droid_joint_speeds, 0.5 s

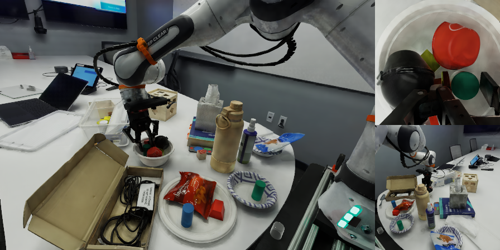R joints 5 52 19 -79 -9 109 31, 585 233 56, -38 -1 -93, 12 99 -5, 40. Camera 81 547 444, 62 -65 -44, -69 -72 8

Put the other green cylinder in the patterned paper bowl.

[0.00, -0.01, 0.00, -0.02, 0.00, 0.00, 0.00, 0.99]
